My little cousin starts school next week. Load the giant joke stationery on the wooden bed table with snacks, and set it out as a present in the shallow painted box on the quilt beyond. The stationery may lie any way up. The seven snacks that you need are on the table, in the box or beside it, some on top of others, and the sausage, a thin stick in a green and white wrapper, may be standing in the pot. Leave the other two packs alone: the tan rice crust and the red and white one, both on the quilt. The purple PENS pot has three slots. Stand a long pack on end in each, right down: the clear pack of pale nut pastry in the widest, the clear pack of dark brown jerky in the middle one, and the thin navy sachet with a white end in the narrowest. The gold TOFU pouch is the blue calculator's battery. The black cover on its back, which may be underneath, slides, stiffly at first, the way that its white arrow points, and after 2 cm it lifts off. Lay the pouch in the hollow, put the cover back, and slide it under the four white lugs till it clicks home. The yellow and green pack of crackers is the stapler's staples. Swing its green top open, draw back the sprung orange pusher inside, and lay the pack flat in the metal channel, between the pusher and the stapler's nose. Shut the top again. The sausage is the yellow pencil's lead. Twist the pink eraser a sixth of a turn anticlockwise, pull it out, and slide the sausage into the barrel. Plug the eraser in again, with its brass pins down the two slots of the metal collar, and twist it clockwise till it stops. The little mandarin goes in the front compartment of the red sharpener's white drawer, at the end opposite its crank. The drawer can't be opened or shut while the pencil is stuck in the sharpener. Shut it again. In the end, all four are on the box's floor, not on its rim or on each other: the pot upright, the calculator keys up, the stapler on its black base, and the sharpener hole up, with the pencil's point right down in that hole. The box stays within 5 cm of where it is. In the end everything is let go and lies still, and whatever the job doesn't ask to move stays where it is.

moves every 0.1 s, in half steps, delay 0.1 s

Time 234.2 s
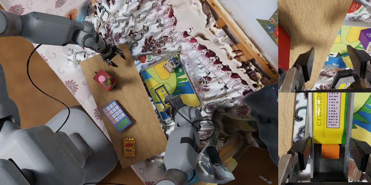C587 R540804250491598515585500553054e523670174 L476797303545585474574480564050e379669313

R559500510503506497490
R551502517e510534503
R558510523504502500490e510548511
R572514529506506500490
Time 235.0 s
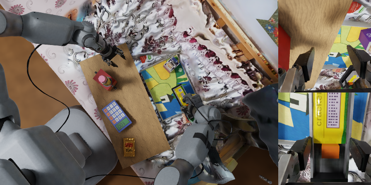C587 R563813252493598516588499548054e525687180 L476797303545585474574480564050e379669313

R531516544504504499490
R514508544e495540517
R500504547506504498490e496532512
R489504551507504502490
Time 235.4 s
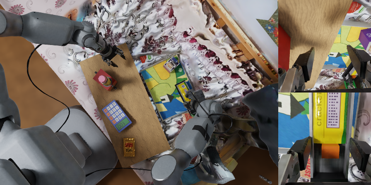C587 R567820258495599516589497546054e523697186 L476797303545585474574480564050e379669313

R490502542
R497498537
R499494532504502499490
R498492530
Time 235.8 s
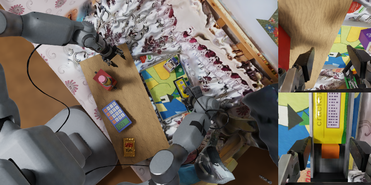C587 R565824263494598516589498545054e522702189 L476797303545585474574480564050e379669313

R498490529e500510500
R500490528e499510498
R496490529507504502490
R501490525
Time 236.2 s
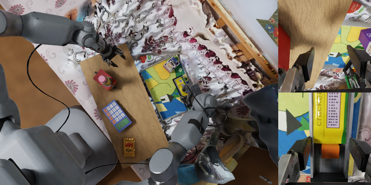C587 R564825265495598517590497544054e521705190 L476797303545585474574480564050e379669313

R498488522
R499486520
R501484519
R501484519
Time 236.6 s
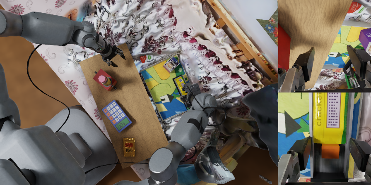C587 R564826266495598517590497544054e521706190 L476797303545585474574480564050e379669313

R501484519
R501482519
R500482517
R500482517
R501482519
R504482518
R504482518
R502482518
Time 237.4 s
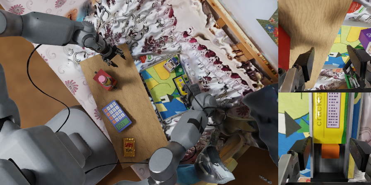C587 R564826266495598517590497544054e521706190 L476797303545585474574480564050e379669313

R502482518
R501482519
R500482517
R500484517
R501482519
R502482518
R502482518
R502498523
R501512527
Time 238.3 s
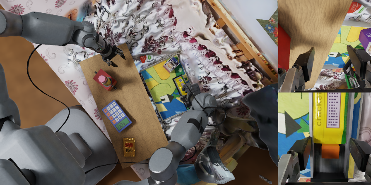C587 R564826266495598517590497543054e521707191 L476797303545585474574480564050e379669313

R499512520
R500512511
R504510511
R502512510
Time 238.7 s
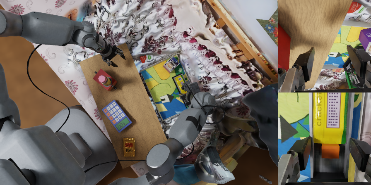C587 R564830268495598518590497543054e519711193 L476797303545585474574480564050e379669313

R499504509
R502500510e500512496
R502500512e500514496
R500504511
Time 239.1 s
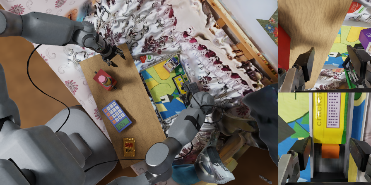C587 R564833268495598518590496544054e518715193 L476797303545585474574480564050e379669313

R503504508
R503504509
R502502510
R499500509
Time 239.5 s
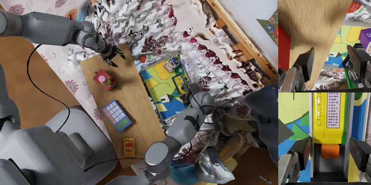C587 R564835268495598518590497543054e517717194 L476797303545585474574480564050e379669313

R498500507
R498500507
R499500509
R499500509
R498500507
R498500507
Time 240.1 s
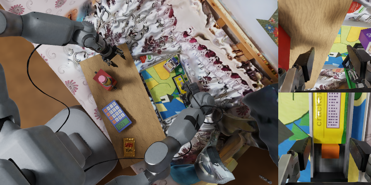C587 R564835268495598518590497543054e517718194 L476797303545585474574480564050e379669313

R498500507
R498500507
R498500507
R498500507
R498500507
R498500507
R498500507502498499514
R498498507502498499514
R498498507502500499512
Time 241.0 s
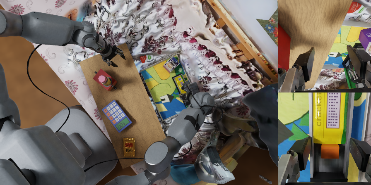C587 R564835268495598519590496544059e517718194 L476797303545585474574480564050e379669313

R495498504
R497498503
R499496503
R499498503
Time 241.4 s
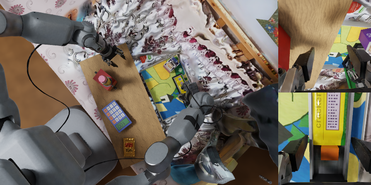C587 R564835269495598519590496543067e518716193 L476797303545585474574480564050e379669313

R497498503
R497498503
R497498503
R497498503
R497498503
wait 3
R499460496
R497420492500498500500
R478402521502490495500
R451412546503484490500
R450454533500488496500e508462488
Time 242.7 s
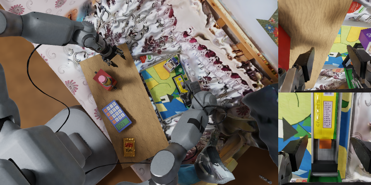C587 R562820271498598520589493546067e522704189 L476797303545585474574480564050e379669313

R479486508e506496487
R496504495
R498506494
R499506496
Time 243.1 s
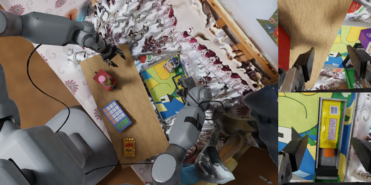C587 R558816274498598520587492549067e523699187 L476797303545585474574480564050e379669313

R499506496
R499504496
R499504498
R499504498
R499504498
R499504496
R499504496
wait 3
R484458504500492496460
R468412512502484489460
R475380501503480486460
R483382476502478489463
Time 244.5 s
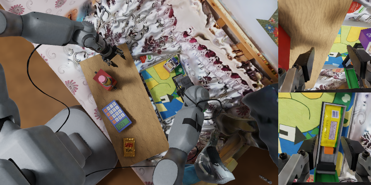C587 R555805275502598520583487555032e524691183 L476797303545585474574480564050e379669313

R505394449501482487475e513424419
R511400438501482487490e510432411
R516412428501482491500
R527420422500482489500
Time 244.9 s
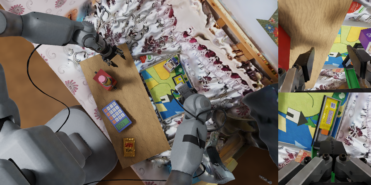C587 R556784264508597522573479565000e526676168 L476797303545585474574480564050e379669313

R536446423500488489500
R531466435499490492500
R528478438500490494500e501496438
R521482458500494496500e502504452
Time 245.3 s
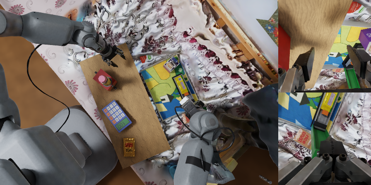C587 R563774249512597523565475572000e526668153 L476797303545585474574480564050e379669313

R523492459500494496500
R530498455500490494500
R543502437500492494500
R529502457500494496500
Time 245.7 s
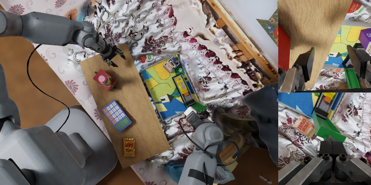C587 R569773240515596524559472576000e526669145 L476797303545585474574480564050e379669313

R528522471499496496500
R531542476498494494500
R533550469499496496500e510536486
R521556492e514542503
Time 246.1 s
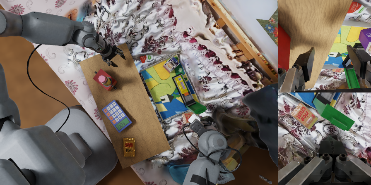C587 R576778233518595524554470579000e526671141 L476797303545585474574480564050e379669313

R508562523
R501546525
R488516532
R482494549
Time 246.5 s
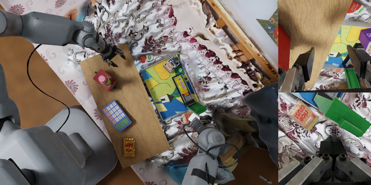C587 R577788236517596524554471579000e528678145 L476797303545585474574480564050e379669313

R470490569
R468494569
R471496560e503516537
R473502559e503522537
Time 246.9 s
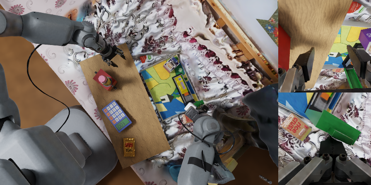C587 R572787248518595524554470579000e529678153 L476797303545585474574480564050e379669313

R470510564
R471510560
R472516557
R473522561
